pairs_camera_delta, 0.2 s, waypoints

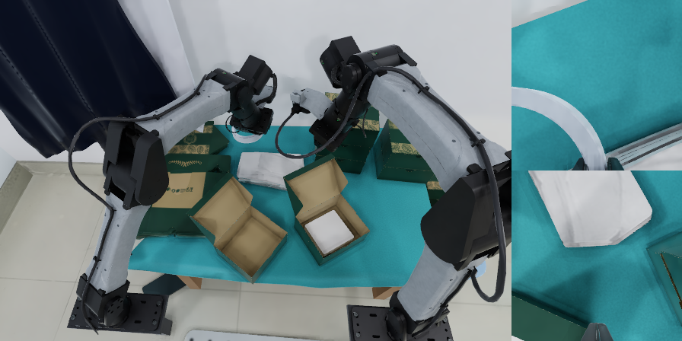R 143 -64 673, -21 39 90, 60 -68 43, 0. L 12 -115 834, 29 22 93, 90 27 -34, 10. Camera 738, -4 -55 -84

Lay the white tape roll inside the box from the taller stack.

R: position x=+0 y=+0 z=+0 rotation rx=+0.1 ry=+0.0 rz=+0.0 | L: position x=+10 y=-9 z=-78 rotation rx=+0.8 ry=+10.9 rz=+2.5 grip=-5
